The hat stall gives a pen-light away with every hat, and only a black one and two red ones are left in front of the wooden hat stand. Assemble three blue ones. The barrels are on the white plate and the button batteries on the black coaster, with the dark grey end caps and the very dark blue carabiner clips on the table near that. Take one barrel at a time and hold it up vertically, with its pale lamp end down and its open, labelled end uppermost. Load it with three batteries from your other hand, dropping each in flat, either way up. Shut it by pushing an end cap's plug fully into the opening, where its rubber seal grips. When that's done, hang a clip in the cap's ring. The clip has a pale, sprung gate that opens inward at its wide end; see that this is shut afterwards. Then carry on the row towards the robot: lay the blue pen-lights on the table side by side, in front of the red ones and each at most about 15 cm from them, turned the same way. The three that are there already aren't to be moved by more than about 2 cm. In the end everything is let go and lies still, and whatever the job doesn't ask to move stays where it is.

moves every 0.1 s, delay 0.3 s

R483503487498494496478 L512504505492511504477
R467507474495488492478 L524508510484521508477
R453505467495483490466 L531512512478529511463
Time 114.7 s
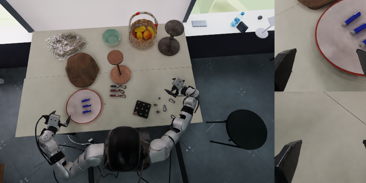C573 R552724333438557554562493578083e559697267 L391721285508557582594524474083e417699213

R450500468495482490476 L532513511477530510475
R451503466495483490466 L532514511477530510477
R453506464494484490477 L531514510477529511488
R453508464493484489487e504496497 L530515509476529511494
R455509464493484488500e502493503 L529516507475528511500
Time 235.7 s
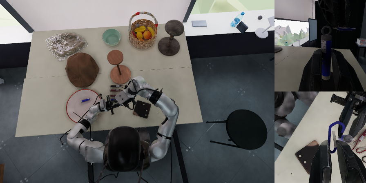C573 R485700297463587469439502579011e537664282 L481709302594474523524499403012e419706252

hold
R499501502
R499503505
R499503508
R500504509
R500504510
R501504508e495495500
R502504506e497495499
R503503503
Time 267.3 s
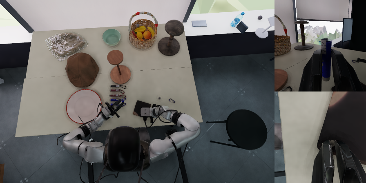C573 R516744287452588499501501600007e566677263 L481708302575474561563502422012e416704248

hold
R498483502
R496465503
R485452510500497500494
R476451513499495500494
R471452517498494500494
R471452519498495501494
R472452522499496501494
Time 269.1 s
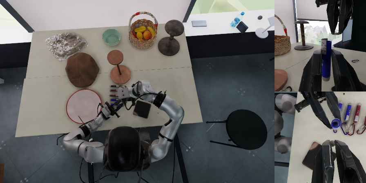C573 R485702301454588486479505598007e542661280 L481708302575474561563502422012e416704248

R498495502
R498495502
R498495502
R498495502
R499496502
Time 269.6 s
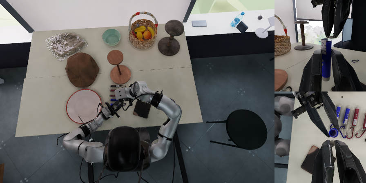C573 R484702301455588488481503598007e540662281 L481708302575474561563502422012e416704248

R500498501
hold
hold
hold
hold
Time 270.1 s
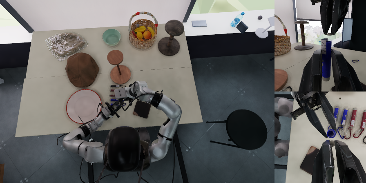C573 R484701302454588489481502598007e540661281 L481708302575474561563502422012e416704248

R497501499
R494502498
R493503498
R493504497
R493504497
R493505497
R496504498
R498503499
R500503499
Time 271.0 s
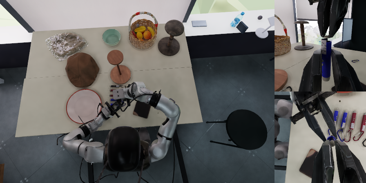C573 R481702301454588490481501598007e538662281 L481708302575474561563502422012e416704248

R500503499
R500502499
R500502499
hold
hold
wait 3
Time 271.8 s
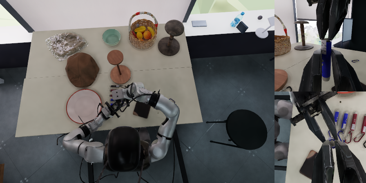C573 R480703301454588490481502598007e538662281 L481708302575474561563502422012e416704248

R501500501
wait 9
R501500501
hold
hold
hold
hold
hold
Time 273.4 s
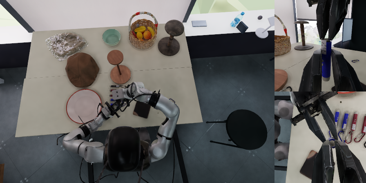C573 R480703301453588489481502598007e538662281 L481708302575474561563502422012e416704248

hold
hold
hold
hold
R500500500500500500514
R500500500500500500512
R500500500500500500508
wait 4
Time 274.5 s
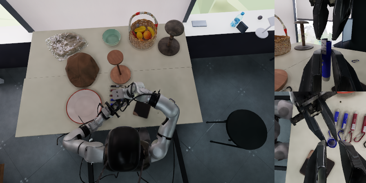C573 R481703301453588489481502598017e538662281 L481708302575474561563502422012e416704248

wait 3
R518495504500499500500
R536491507500497499500
R548503510503491495500
R546520507505484492500
R546530508506480490506
R547532509507479489506
R547531510507478489506
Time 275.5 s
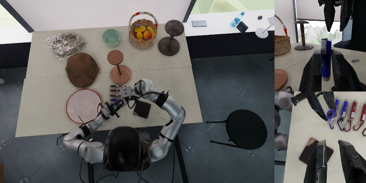C573 R493702304456589488476501597017e545662279 L481708302575474561563502422012e416704248

R548531510507479489500
R548530510507479489500
R548530510507479490500
R548530510507479490500
R549530511507479490500
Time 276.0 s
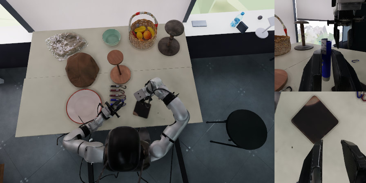C573 R516718309476596486446499584025e551670277 L481708302575474561563502422012e416704248

R545529510507480490500
R540528509507480490500
R526527506504487494500
R515527503502493497500
R505518502
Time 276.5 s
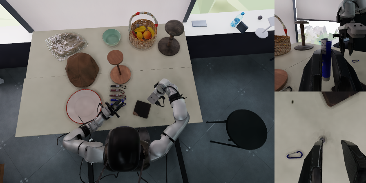C573 R536731314493599492424500565025e552677277 L481708302575474561563502422012e416704248

R503507501
hold
hold
hold
R499505500
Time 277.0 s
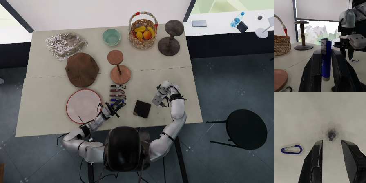C573 R540738315497600494420501560025e551681278 L481708302575474561563502422012e416704248

R499509500
R499511500
R499510500
R499508500
R500508500499500500495
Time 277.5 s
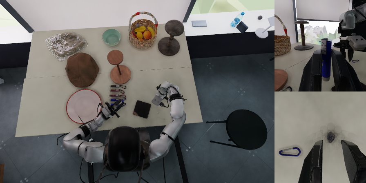C573 R540740315496600494420501560025e550681279 L481708302575474561563502422012e416704248

R500508500499500500495
R500506500
R500503500
hold
hold
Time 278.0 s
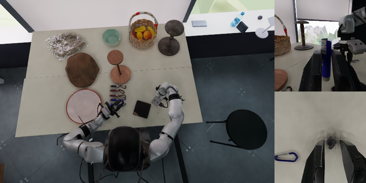C573 R540744315496600493420501560021e549684279 L481708302575474561563502422012e416704248

hold
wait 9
R500500500500500500494
R500500500500500500494
hold
hold
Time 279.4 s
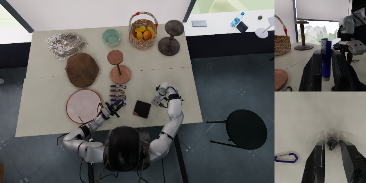C573 R539744315496600493420502560020e548684280 L481708302575474561563502422012e416704248

hold
hold
R500500500500500500484
R500500500500500500484
R500500500500500500488
R500500500500500500489
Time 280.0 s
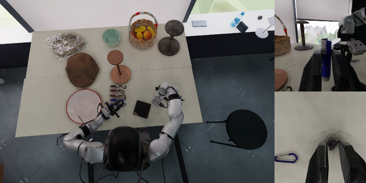C573 R540744315496600493420502560014e549684280 L481708302575474561563502422012e416704248

R500500500500500500489
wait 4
R497482499500501500490
R494463498500502500490
R481456496501510501490
R468462493500517502490
R460468489499522502490
R457469489499523502490
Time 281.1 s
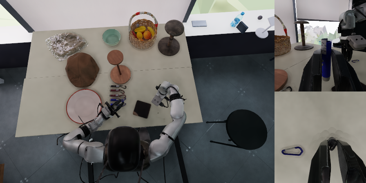C573 R539737315498600493422502562012e551680278 L481708302575474561563502422012e416704248

R458468489500524501490
R459468489500524501490
R459468489500524501490
R459468489499524501490
R460468489499524501490e474475506
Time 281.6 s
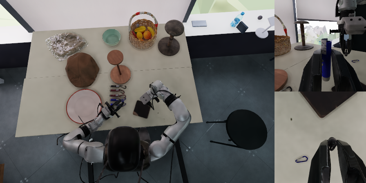C573 R521721310495600495447502585012e551668277 L481708302575474561563502422012e416704248

R460468489500524501490e471474505
R462469489500525501490
R463471488499525501490
R462469491500525502490
R462470492500525502490
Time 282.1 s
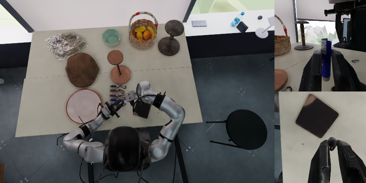C573 R505709305494600496475502597012e541659279 L481708302575474561563502422012e416704248

R465478496500520502490
R468486498500514502490
R470496502500507502490
R470501504501504502490e470499496
R481501505501502502490e482498496
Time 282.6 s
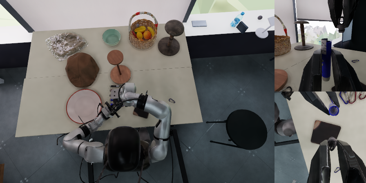C573 R489699300495600497506503600012e525653279 L481708302575474561563502422012e416704248

R492499505
R500497505
R500497503
R500497502
R499497502
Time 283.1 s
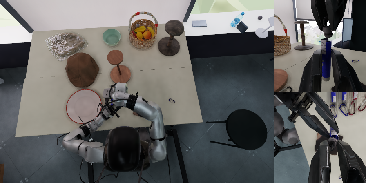C573 R480700301493600497511504599012e515653278 L481708302575474561563502422012e416704248

R500497502
R500498502
hold
hold
hold
R500502501
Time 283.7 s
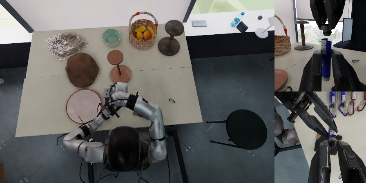C573 R480699301493600497511504599012e515653278 L481708302575474561563502422012e416704248

R501505501
R501506501
R501505499
R501503499
R501503499
R501502499
R501503499
R501502499
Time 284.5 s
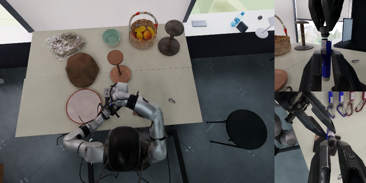C573 R480700302492600498511502599012e516654278 L481708302575474561563502422012e416704248

hold
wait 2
R500502500
R499505500
R499507500
R499507499
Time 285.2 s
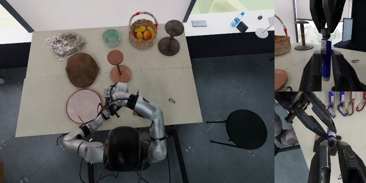C573 R480701301493600498511503599012e516654279 L481708302575474561563502422012e416704248

R500508499
R500508499
R500506499 L500498500
R499504499 L500496500
R500503499 L500495500
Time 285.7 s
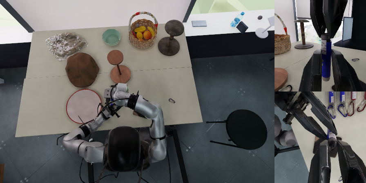C573 R480703302492600498511503599012e516655279 L481710303575476561563502423012e416704248

R500503499 L500495500
R500503499 L500496499
R500503499 L500496499
R500503499 L500497500
hold
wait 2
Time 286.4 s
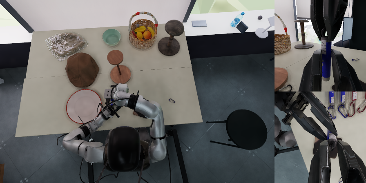C573 R480704301492600498511503599012e516656280 L480709302575475561563501423012e416704248

hold
R500500500
R500499500
R500499500500500500516
R500498499500500500516 L500498500
R500498500500500500512 L500498500
R499497500 L501506500497500502490
R498497500 L501506500
R498497500 L500505500
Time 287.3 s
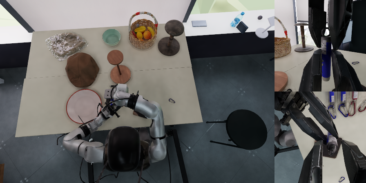C573 R481705301493600498511503599026e516656280 L480707302575472560563502422012e416704248

R499497501 L499505501
R506493501 L499504501
R514489501 L499504500
R521487501 L500504500
R522489500 L500503500
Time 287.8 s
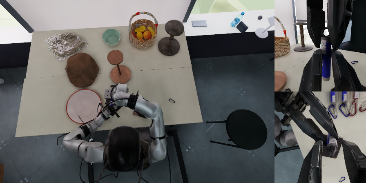C573 R481705301493600497511504599026e517656280 L481708302575473560563502422012e416704248

R530500501503485496500 L500503500
R537511503505470492500
R543519506508459489500
R544523506507455487500
R544523505507455487500
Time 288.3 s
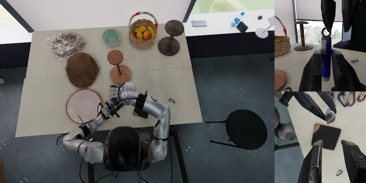C573 R491701302494600498503502600026e526653279 L481708302575474560563502422012e416704248

R543522505507455487500
R543522505507455487500
R542522506507454487500
R542522505506454488500
R542522505504454489500
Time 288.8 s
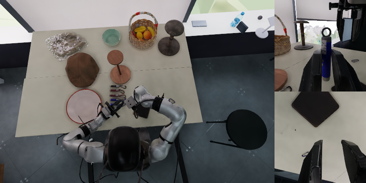C573 R512710305508599511438496579026e545655275 L481709302575474560563501422012e416704248

R542522504498454493500
R542523504492454495500
R544522503488454496500
R546521502487455496500
R547519501486456495500
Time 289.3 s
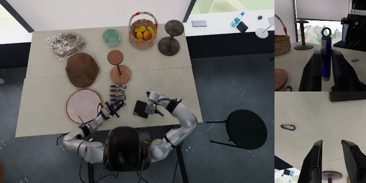C573 R530720308506598520403501523026e555661270 L481709302575474561563501422012e416704248

R548518501486457495500
R551515503488459493500 L500499499500504500490
R554515506489456493500 L500499499500507500490
R550520504489457493500 L500500500501510500490
R543524498488464493500 L499500501501510500490
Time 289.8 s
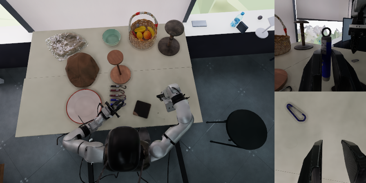C573 R545728310499600506406501466026e554667274 L481709302576474560563501422012e416704248

R529528495492482496500 L499500501500510500490
R517529497496492497500 L499500500500510500490
R509519498 L499500501500507500490
R504508501 L499500502
R504500500 L500499501
